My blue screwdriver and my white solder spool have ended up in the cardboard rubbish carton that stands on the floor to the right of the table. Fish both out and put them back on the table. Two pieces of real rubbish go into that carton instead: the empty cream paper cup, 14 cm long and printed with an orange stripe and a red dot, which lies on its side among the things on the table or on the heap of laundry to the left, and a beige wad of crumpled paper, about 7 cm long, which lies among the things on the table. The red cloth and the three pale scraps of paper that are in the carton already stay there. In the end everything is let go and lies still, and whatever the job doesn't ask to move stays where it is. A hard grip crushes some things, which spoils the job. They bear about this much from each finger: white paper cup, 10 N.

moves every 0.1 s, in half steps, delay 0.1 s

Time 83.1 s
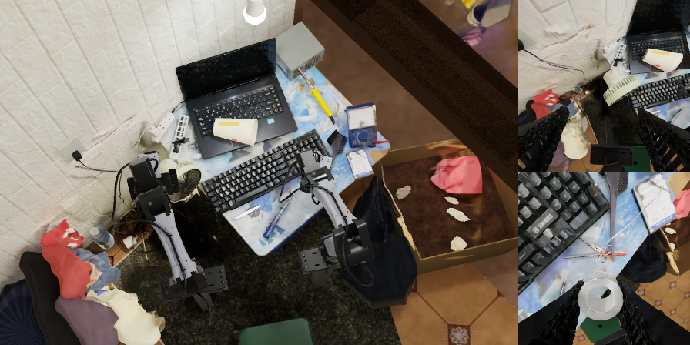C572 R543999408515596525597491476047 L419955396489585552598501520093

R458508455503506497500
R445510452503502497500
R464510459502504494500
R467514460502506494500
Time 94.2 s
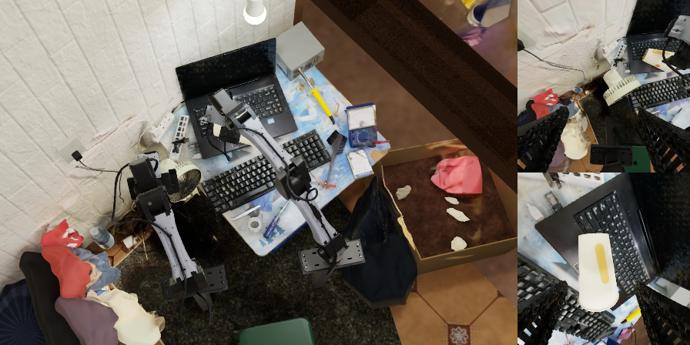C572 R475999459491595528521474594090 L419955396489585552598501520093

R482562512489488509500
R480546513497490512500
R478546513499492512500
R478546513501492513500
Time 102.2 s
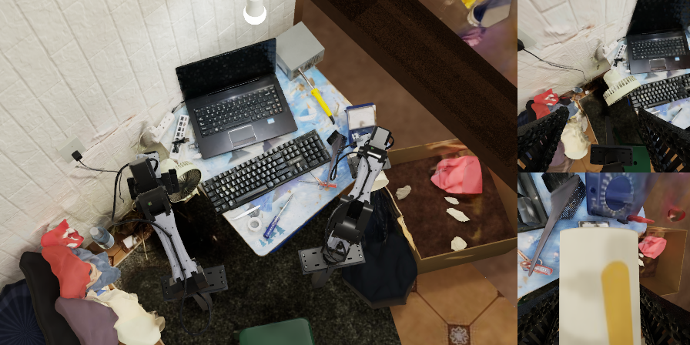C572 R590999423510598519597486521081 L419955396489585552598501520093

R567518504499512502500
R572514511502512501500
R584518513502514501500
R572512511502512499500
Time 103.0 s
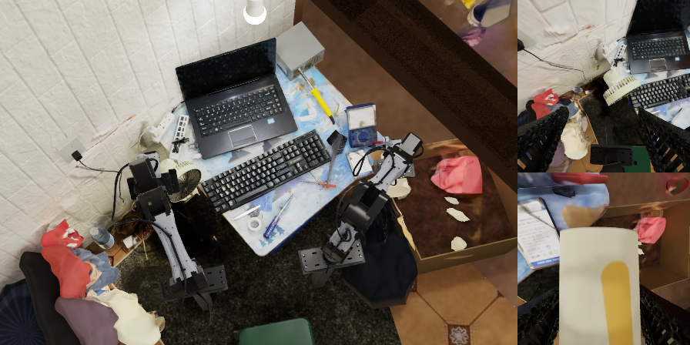C572 R612999420512598515599487502081 L419955396489585552598501520093

R566530510504514501500
R568534510504516501500
R576544510504520501500
R566538508503518503500
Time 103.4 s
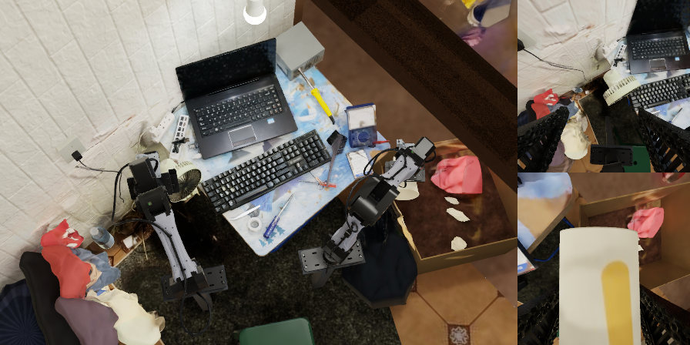C572 R622999420513598513599488493081 L419955396489585552598501520093

R562542507503520503500
R560548508505522504500
R566558508505526504500
R555552505505522504500
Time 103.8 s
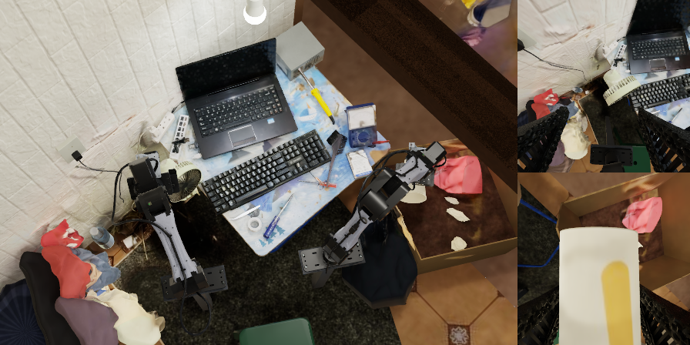C572 R631999419513598512598489484081 L419955396489585552598501520093

R551554504505524504500
R550558506508524502500
R556572507508526502500
R546562504505524504500
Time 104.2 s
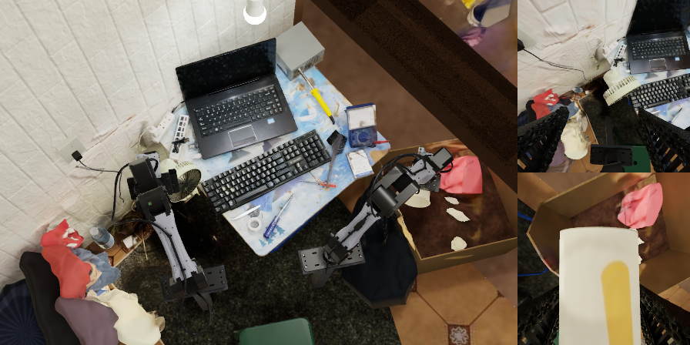C572 R638999418513599512596491474081 L419955396489585552598501520093

R543566503505524504500
R542566505507524504500
R545580504507526504500
R535570501505522504500
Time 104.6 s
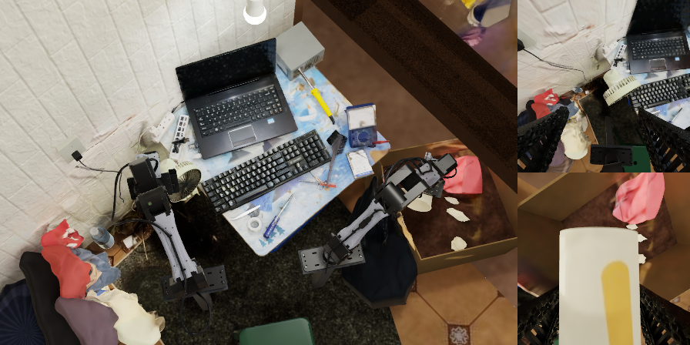C572 R643999417512599512593493464081 L419955396489585552598501520093

R532572498505522504500
R533574501505524504500
R539584502505526504500
R532574498505524504500
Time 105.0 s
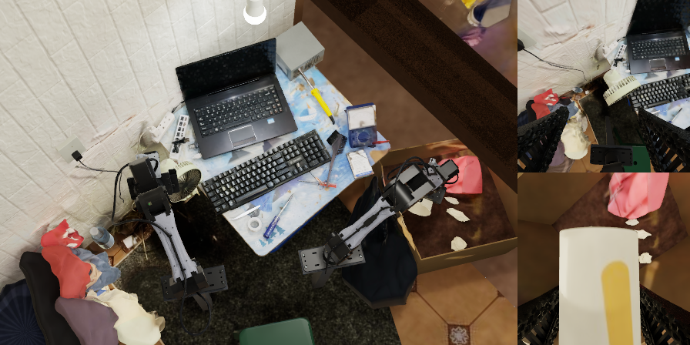C572 R647999417512599511589494455081 L419955396489585552598501520093

R526576495505524505500
R530578498505524504500
R537588500505526504500
R526576497505522505500
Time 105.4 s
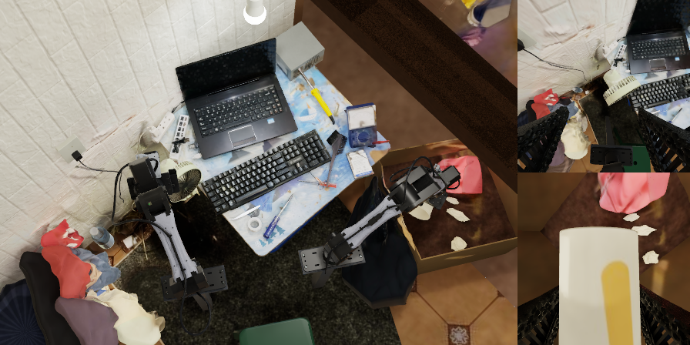C572 R651999416512599511584496446081 L419955396489585552598501520093

R519578493504522507500
R521580493505524505500
R526592495505526505500
R516582494503524505500
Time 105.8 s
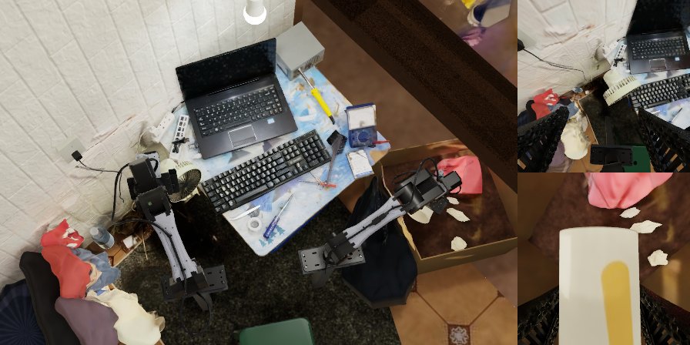C572 R655999415512599512579498438081 L419955396489585552598501520093

R507586491502518507500
R504588493503512505500
R509596496503510503500
R502584492501508504500
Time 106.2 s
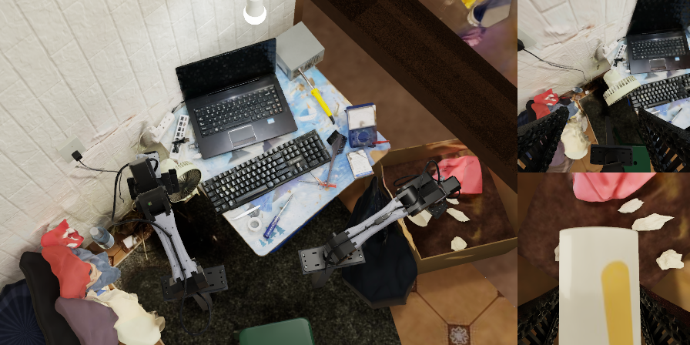C572 R657999415512599512575499434081 L419955396488585552598501520093

R496582493501506504500
R497576495501506504500
R501572498
R495568495
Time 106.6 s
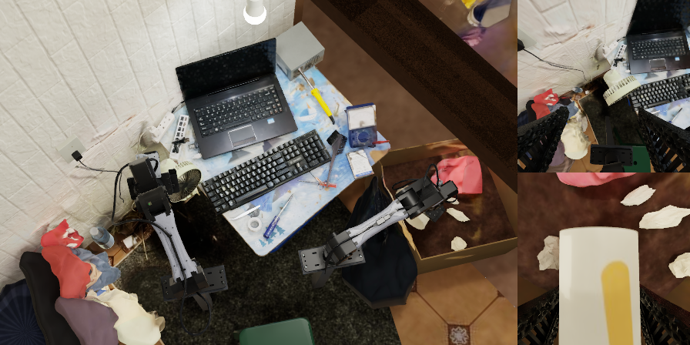C572 R658999415512599512574499433081 L419955396488585552598501520093

R488560491501504504500
R490544491499504504500
R492538492
R495536495
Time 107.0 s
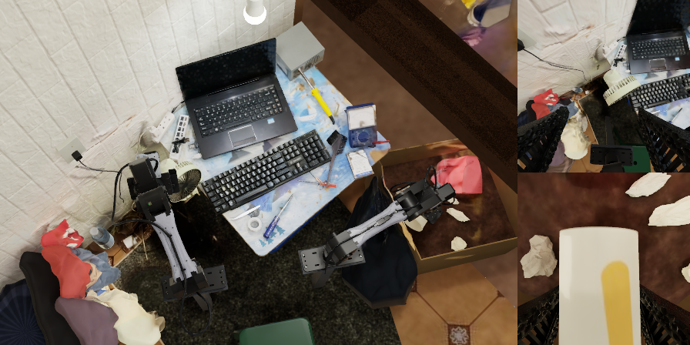C572 R657999414512599512574499433081 L419955396488585552598501520093

R493538494
R488542491498504506500
R483542487498504508500
R483542487498504508500
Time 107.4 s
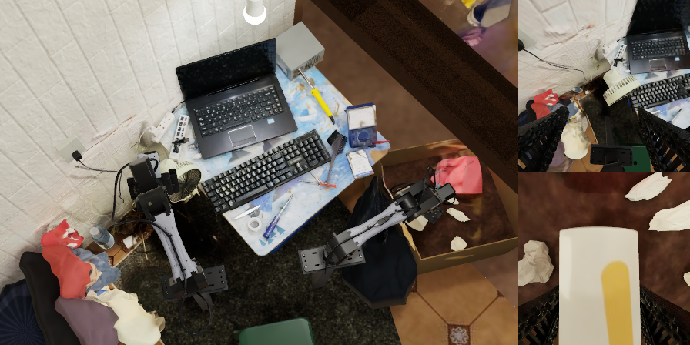C572 R659999415513598513574498433081 L419955396488585552598501520093

R481538486498504508500
R481532486498504508500
R481528486498504508500
R483524487498504508500
